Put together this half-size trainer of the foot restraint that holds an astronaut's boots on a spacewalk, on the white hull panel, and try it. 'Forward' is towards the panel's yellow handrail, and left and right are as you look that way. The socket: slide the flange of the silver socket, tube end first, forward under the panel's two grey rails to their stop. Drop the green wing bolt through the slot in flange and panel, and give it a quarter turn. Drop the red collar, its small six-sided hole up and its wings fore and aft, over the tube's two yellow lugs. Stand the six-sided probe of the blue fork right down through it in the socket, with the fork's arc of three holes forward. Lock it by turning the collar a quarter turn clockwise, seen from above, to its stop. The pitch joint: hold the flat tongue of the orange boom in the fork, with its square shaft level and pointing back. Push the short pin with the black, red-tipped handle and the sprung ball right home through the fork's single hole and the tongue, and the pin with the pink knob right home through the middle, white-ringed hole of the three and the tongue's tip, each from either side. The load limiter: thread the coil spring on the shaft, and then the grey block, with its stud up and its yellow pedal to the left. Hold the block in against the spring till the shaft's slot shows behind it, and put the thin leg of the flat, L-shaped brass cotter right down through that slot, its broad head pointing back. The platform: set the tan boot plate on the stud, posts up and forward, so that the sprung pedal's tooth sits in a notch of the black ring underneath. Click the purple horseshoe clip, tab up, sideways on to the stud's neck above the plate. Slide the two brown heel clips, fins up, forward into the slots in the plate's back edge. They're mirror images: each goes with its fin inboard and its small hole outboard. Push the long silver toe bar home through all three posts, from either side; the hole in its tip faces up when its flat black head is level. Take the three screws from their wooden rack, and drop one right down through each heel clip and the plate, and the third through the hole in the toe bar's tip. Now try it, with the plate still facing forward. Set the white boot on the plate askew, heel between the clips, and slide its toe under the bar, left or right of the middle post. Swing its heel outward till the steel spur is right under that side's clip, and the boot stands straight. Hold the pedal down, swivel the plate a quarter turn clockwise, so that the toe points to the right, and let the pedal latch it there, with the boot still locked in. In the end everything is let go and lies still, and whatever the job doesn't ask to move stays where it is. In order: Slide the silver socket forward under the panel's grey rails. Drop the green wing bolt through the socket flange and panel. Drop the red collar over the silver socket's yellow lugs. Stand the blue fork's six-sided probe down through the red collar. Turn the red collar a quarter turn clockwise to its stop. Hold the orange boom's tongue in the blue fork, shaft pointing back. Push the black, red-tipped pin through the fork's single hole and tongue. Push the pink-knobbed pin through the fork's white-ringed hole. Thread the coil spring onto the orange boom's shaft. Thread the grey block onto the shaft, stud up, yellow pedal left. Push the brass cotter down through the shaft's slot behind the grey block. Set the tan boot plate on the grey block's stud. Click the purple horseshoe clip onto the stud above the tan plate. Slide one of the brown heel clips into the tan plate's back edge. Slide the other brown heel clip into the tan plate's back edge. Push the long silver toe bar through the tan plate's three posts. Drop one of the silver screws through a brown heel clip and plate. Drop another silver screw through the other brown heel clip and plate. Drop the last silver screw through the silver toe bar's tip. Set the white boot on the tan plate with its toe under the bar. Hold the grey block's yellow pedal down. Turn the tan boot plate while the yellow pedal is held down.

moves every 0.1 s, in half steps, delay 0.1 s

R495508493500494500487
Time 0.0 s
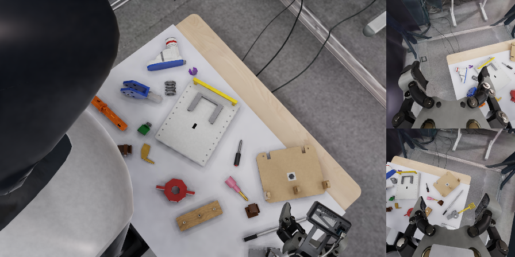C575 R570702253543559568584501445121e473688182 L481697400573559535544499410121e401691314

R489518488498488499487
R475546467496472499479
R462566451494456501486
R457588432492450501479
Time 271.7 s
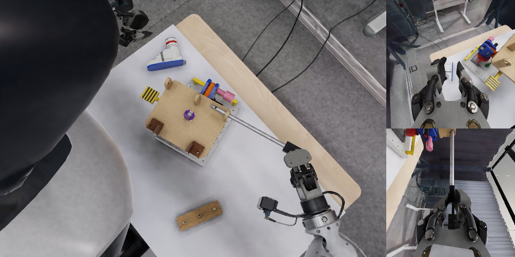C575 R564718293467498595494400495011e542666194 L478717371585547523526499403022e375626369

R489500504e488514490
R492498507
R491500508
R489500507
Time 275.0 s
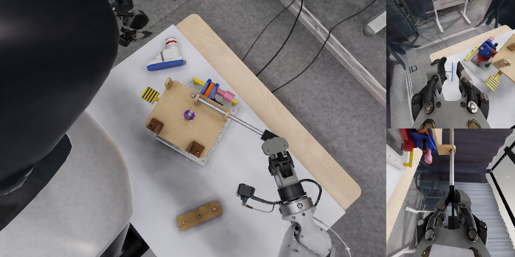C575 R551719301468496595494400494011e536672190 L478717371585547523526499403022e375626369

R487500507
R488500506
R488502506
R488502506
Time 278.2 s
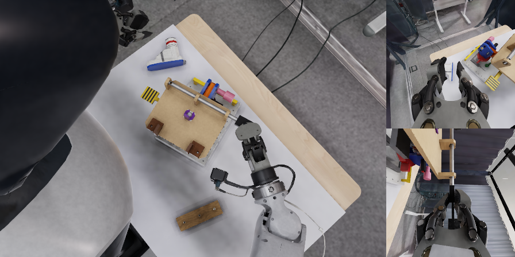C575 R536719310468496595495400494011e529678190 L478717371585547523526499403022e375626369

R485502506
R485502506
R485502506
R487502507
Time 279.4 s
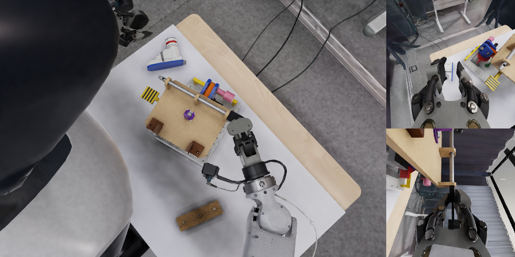C575 R531720313468496595494400494011e528679191 L478717371585547523526499403022e375626369

R489500504
R490500502
R490500502
R490500502
R490500502
R492500501
R492502501
R492502501
R493500499
R494500498
R497502497
R498502496
R498502496500498500516
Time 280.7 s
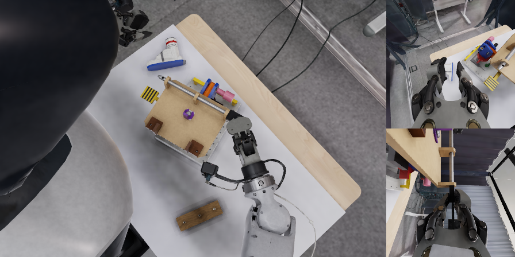C575 R531720313468496595495400494011e528679191 L478717371585547523526499403022e375626369

R498502496500498500516
R498502499498498499513
hold
hold
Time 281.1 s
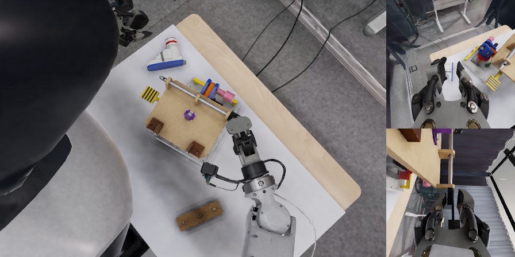C575 R530719313468496595495400494026e528679191 L478717371585547523526499403022e375626369

R501502496
R501502496
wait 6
R502502494
R504502488
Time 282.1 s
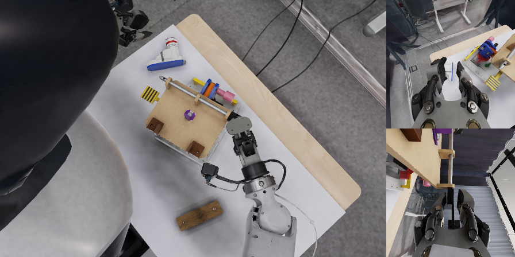C575 R530719313467497594494400494026e528678190 L478717371585547523526499403022e375626369

R508504471499502502500
R512504456
R511516445485510509500
R507526441473518517500
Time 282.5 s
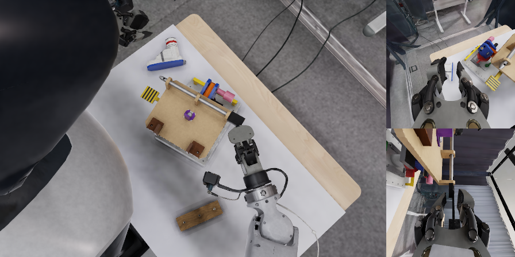C575 R532721306469498595496400497026e528676185 L478717371585547523526499403022e375626369

R493540435460528527494
R487550433450534534494
R479550431445536536500
R480550432445536536500
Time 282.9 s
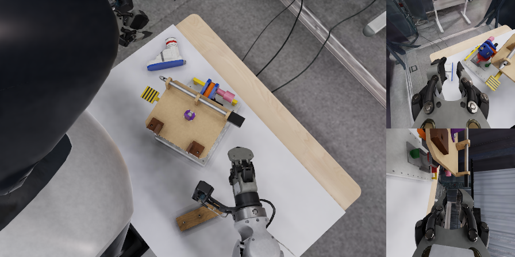C575 R532730294488525596520406527021e528667172 L478717371585547523526499403022e375626369

R476548434445536536500
R480548435445536536500
R478546438448536535500
R482546439447536534500e488502490
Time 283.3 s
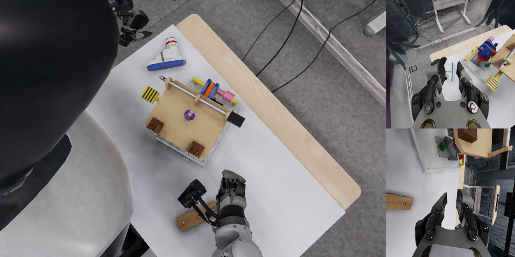C575 R528742280501561579554433551021e528659165 L478717371585547523526499403022e375626369

R481546441445536536500e483518499
R483544445448538535500
R482546449451538535500
R485546455452536533500
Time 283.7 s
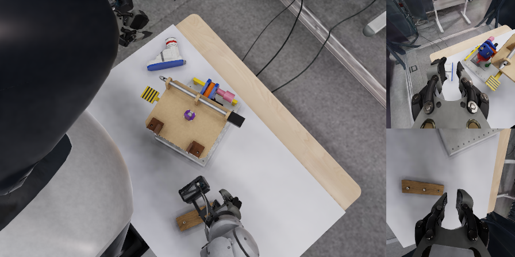C575 R524754265498588547581474552021e525662166 L478717371585547523526499403022e375626369

R493546471464526522500
R497542487476518514500
R495532496488512508500
R496520505496504505500
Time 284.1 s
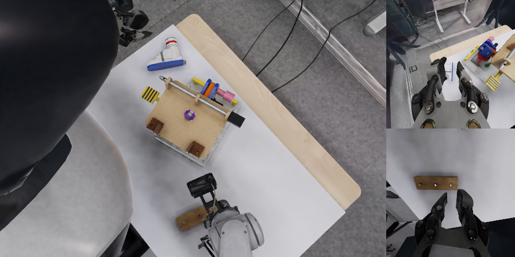C575 R522763259490596525592499540021e523670171 L478717371585547523526499403022e375626369

R497510503
hold
hold
hold
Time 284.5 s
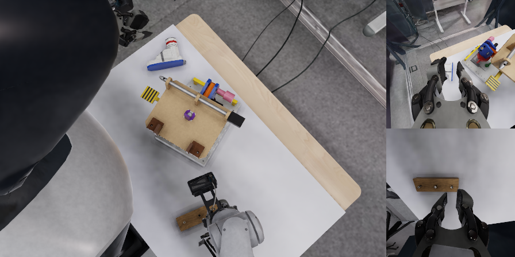C575 R521765259489596524592500539021e522672172 L478717371585547523526499403022e375626369

R499506502
R499512504
R497526507
R496536512
R494530511
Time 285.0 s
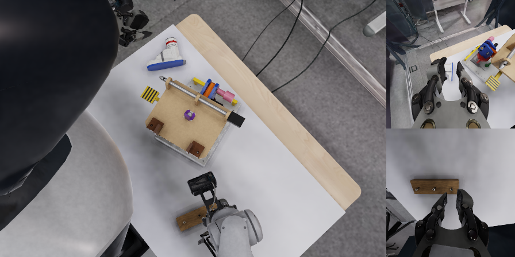C575 R521768260489597524592500539021e522673173 L478717371585547523526499403022e375626369

R495520509
R498510506500500500494
R499504502500500500494
R502500501501500498490
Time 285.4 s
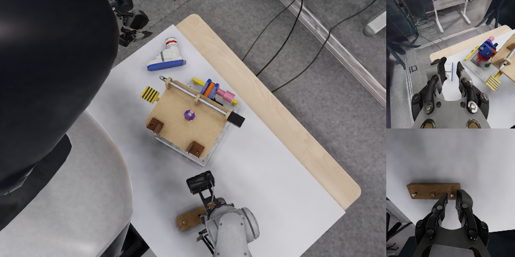C575 R520772261489597524592501539018e520676175 L478717371585547523526499403022e375626369

R502500501501500498491
R500500500500500500493
R500500500500500500495
hold
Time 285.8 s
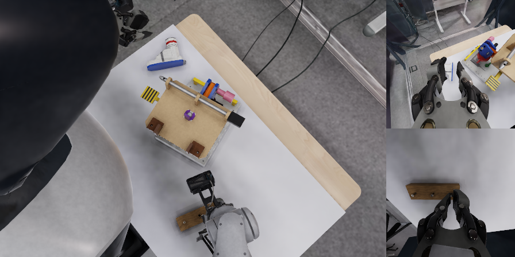C575 R521772261490597524592500539004e520676176 L478717371585547523526499403022e375626369

hold
hold
R500500500500500500504
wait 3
R500498500
hold
R502494501
R503492503
R503488503
R506486502
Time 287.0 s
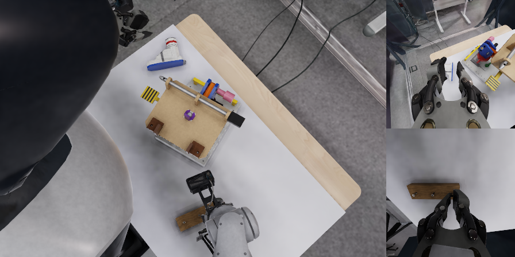C575 R520771261489596524592501540004e521676175 L478717371585547523526499403022e375626369

R506486502
R504486501
R504478501
R503472503
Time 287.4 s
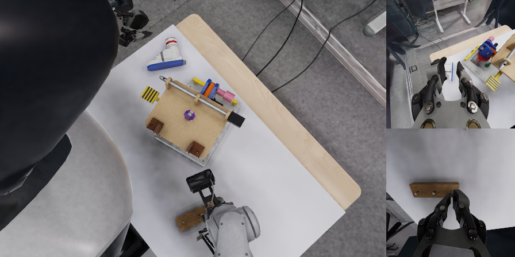C575 R520769262489596524592501540004e521675175 L478717371585547523526499403022e375626369

R497448516
R490426528
R484402554505500497500
R479392568505500497500
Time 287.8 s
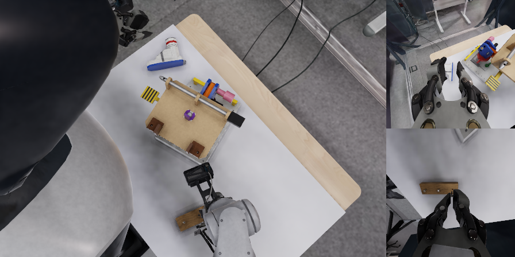C575 R518757265489597523592501539004e522674176 L478717371585547523526499403022e375626369

R470384581507500498500
R471380587508500496500
R469380586508498496500
R468384584508498499500
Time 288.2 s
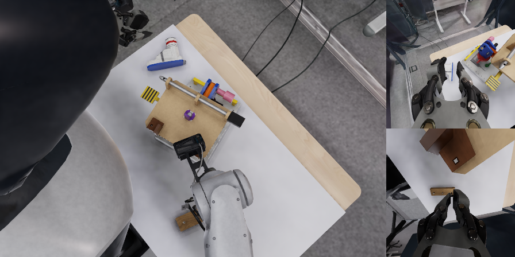C575 R512732281492597525592498539004e527677187 L478717371585547523526499403022e375626369

R472408573508498499500e600452589
R492434555505496491500e592440577
R500468531502496494500
R503488518
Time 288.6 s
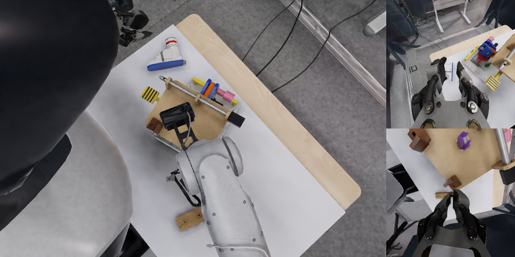C575 R508719291492596528592497539004e538673200 L478717371585547523526499403022e375626369

R502502507
Re513486506
Re513486503
R506498499
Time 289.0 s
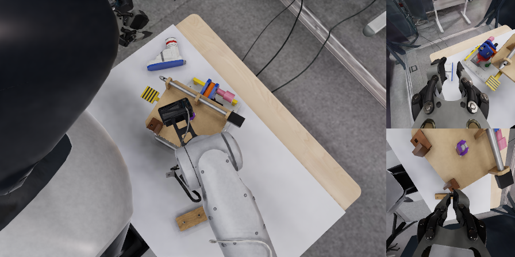C575 R507719293492596528592496540004e540671203 L478717371585547523526499403022e375626369

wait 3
R500504500
R502510501
R502514501
R501514498e522472502
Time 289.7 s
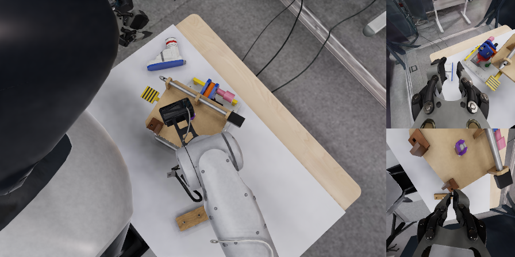C575 R508720293492596528592496540004e541670203 L478717371585547523526499403022e375626369

R501510498e529464505
R508506499
R504508501
R502510501
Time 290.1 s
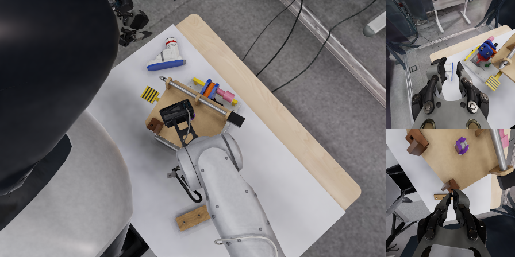C575 R508722293492596528592496540004e545666203 L478717371585547523526499403022e375626369

R502510501e515478504
R500508500e519474505
R506506499
R504508501
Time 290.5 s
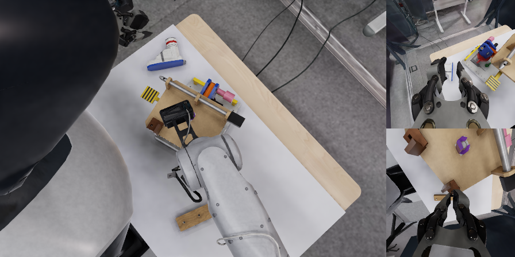C575 R508723293492596528592496540004e546663204 L478717371585547523526499403022e375626369

R503510500
R502508501e510484503
R500508500e513480506
R504504501
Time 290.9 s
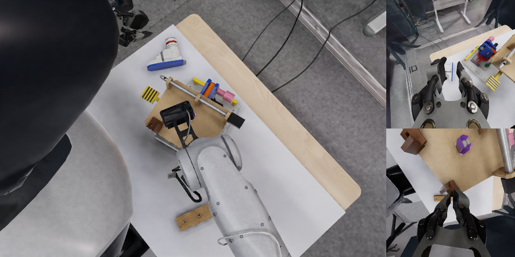C575 R508725293492596528592496540004e547662205 L478717371585547523526499403022e375626369

hold
hold
hold
R500500500501500498514
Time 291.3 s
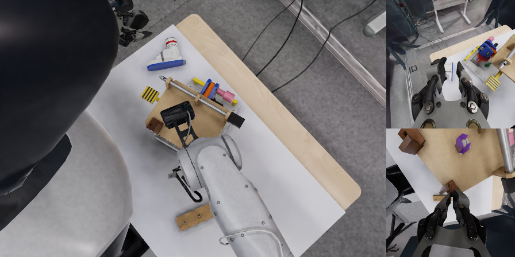C575 R508725293492596528592496540004e548661205 L478717371585547523526499403022e375626369

R500500500501500498506
hold
hold
hold
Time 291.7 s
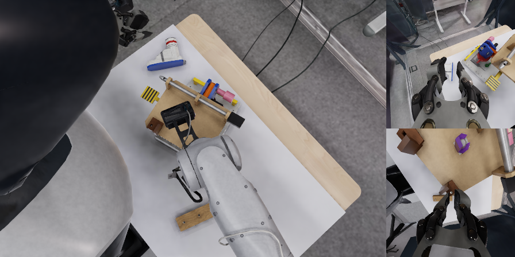C575 R508725293493596529592495540010e548661205 L478717371585547523526499403022e375626369

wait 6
R500496500
R500494500
R501484498
R504474498
R506468492e517468501
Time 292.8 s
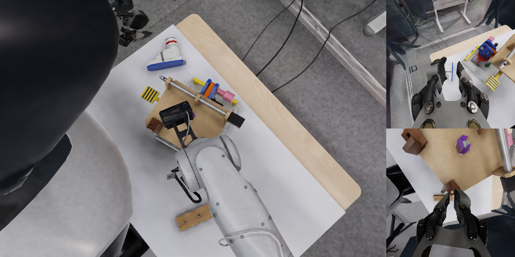C575 R508723293492596529592496540010e549659205 L478717371585547523526499403022e375626369

R507466485498498499500e518462497
R511500465494486495500
R507536447491480492500
R505576427483474492510
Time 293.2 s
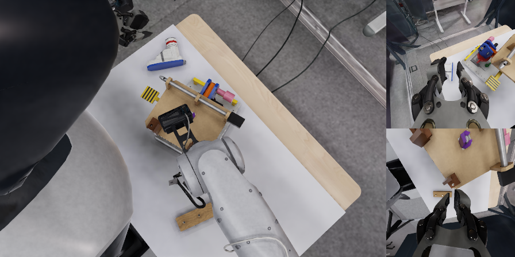C575 R509721288493596526589495546010e551656203 L478717371585547523526499403022e375626369

R501596419481470492510
R504608413479470491508
R502608412481468492500
R501606413481470492500
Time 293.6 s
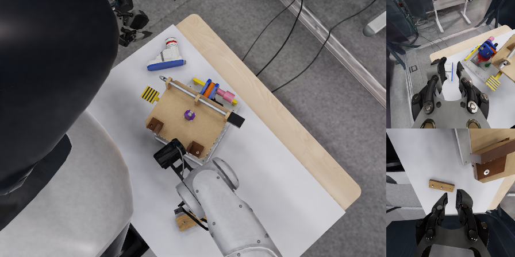C575 R509740273495599513576495565019e549657198 L478717371585547523526499403022e375626369

R502606414481472492500
R500592433484478495500
R499578453488484496500
R499548479494492498500
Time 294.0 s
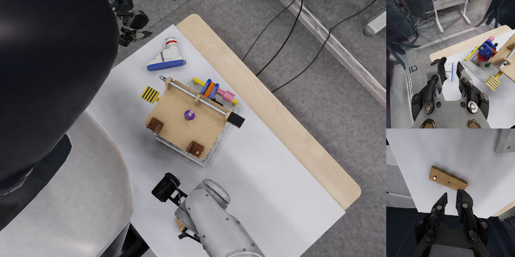C575 R510761257499600501561499579020e547660197 L478717371585547523526499403022e375626369

R498528490
R499512502
R500504500
hold
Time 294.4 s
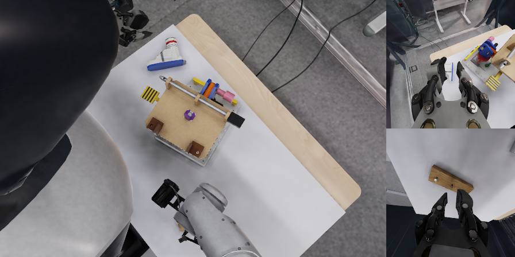C575 R510764256499600500560501580020e546662198 L478717371585547523526499403022e375626369

hold
R499506502
R499514502
R499528502500498500500
R499538502
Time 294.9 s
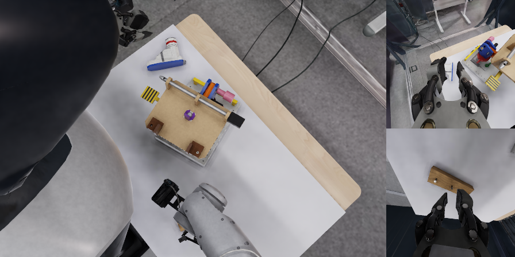C575 R510766256499600500560500580020e545663198 L478717371585547523526499403022e375626369

R498532499500498500500
R498522499
R500510500500498500494
R499504502500498500494
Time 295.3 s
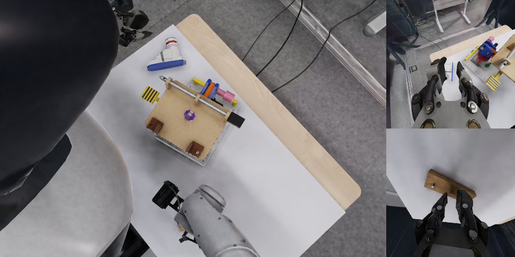C575 R510772256499600500559500581019e544665200 L478717371585547523526499403022e375626369

R499502502500500500490
R500502500500500500492
R500500500500500500493
R502500501500500500495
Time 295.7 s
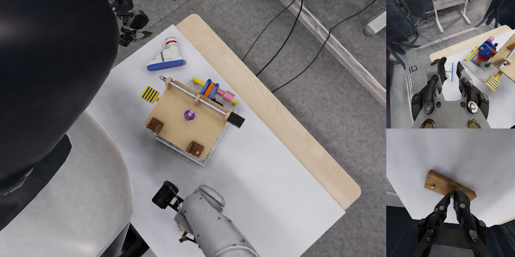C575 R509772256499600501559500581006e544665200 L478717371585547523526499403022e375626369

hold
hold
hold
R500500500498500499504
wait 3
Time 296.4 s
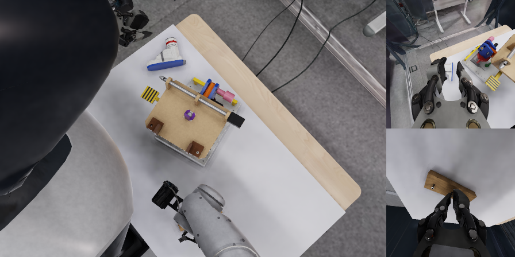C575 R509772256499600500559500581004e544665200 L478717371585547523526499403022e375626369

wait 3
R502500501
hold
R503496503
R503492505
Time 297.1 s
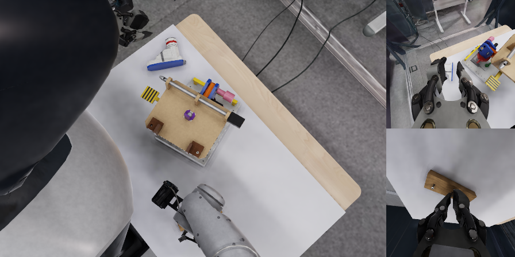C575 R509772256499600500559501581004e544665200 L478717371585547523526499403022e375626369

R503488505
R502488504
R503486503
R503486503
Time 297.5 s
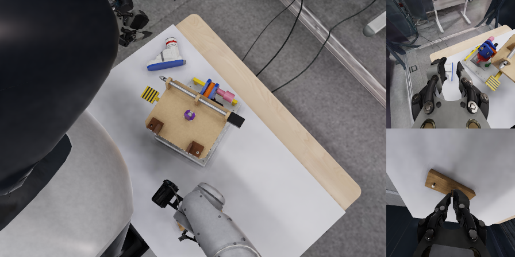C575 R509770257499600500559501581004e545665200 L478717371585547523526499403022e375626369

R503480503
R502476501
R499452507
R497430510502496501500
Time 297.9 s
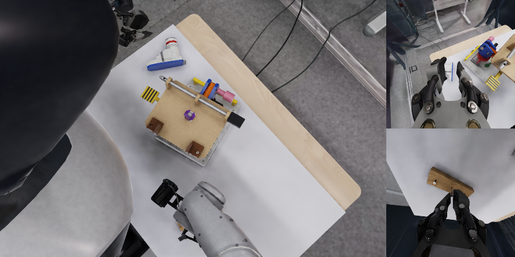C575 R509766257499600499559501581004e546663199 L478717371585547523526499403022e375626369

R489404530503490500500
R483390540503488497500
R472382560506484499500e514488537
R465384569506480499500e515488561
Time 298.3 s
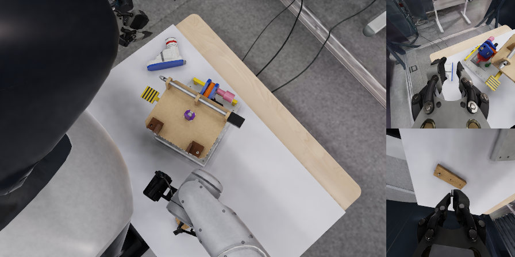C575 R506744262500600498553502585004e549658204 L478717371585547523526499403022e375626369

R461390579507476498500
R458394584507474498500
R453402590507472498500
R450408596505470497500e509414648
